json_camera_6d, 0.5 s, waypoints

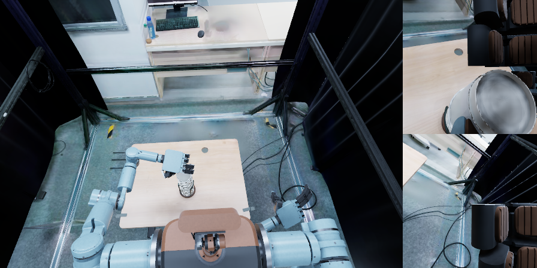R 427 309 1156, -6 -27 96, -100 7 -5, 145, tips -79 -43 124, -125 -204 91, -101 -217 86, -14 -82 62, 5 -92 53. L -105 191 1233, -2 19 98, 98 -17 5, 57, tips -73 72 109, -84 143 115, -58 148 113, -12 82 61, 8 92 53. Camera 1444, -2 -57 -82
{"right": {"position": [0.427, 0.309, 1.156], "rotation": [0.052, 0.960, 0.275, -0.997, 0.067, -0.047], "gripper": 0.145, "thumb": [-0.079, -0.043, 0.124], "index": [-0.125, -0.204, 0.091], "middle": [-0.101, -0.217, 0.086], "ring": [-0.014, -0.082, 0.062], "little": [0.005, -0.092, 0.053]}, "left": {"position": [-0.105, 0.191, 1.233], "rotation": [-0.174, -0.968, 0.182, 0.985, -0.167, 0.051], "gripper": 0.057, "thumb": [-0.073, 0.072, 0.109], "index": [-0.084, 0.143, 0.115], "middle": [-0.058, 0.148, 0.113], "ring": [-0.012, 0.082, 0.061], "little": [0.008, 0.092, 0.053]}}

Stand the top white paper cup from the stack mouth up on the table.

{"right": {"position": [0.425, 0.310, 1.156], "rotation": [0.053, 0.960, 0.276, -0.997, 0.068, -0.047], "gripper": 0.145, "thumb": [-0.079, -0.043, 0.124], "index": [-0.125, -0.204, 0.091], "middle": [-0.101, -0.217, 0.086], "ring": [-0.014, -0.082, 0.062], "little": [0.005, -0.092, 0.053]}, "left": {"position": [-0.103, 0.184, 1.221], "rotation": [-0.179, -0.965, 0.190, 0.984, -0.171, 0.057], "gripper": 0.039, "thumb": [-0.071, 0.072, 0.108], "index": [-0.084, 0.142, 0.115], "middle": [-0.058, 0.148, 0.113], "ring": [-0.012, 0.082, 0.061], "little": [0.008, 0.092, 0.053]}}
